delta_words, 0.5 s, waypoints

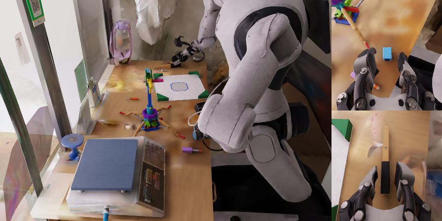R 54 787 1634, -82 56 -11, -14 -1 99, 36. L 148 755 929, -36 50 79, 91 1 41, 40. Camera 825, 0 58 82, 100 0 0

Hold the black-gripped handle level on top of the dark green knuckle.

R left 6 down 13 near 2 tipaway 0 open 1 L open 1
